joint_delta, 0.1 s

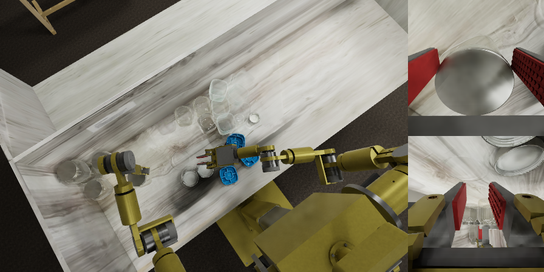R joints -83 104 -153 92 -3 -55 3, 452 128 97, 39 69 -60, -87 49 0, 26. L joints -140 -85 117 -65 -28 109 14, 575 400 134, -1 -4 -100, -62 -79 4, 75. Camera 333 186 1257, 18 -12 -98, -57 -82 0

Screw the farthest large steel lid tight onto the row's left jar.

R510511495487509493500501 L509503494513508480494488
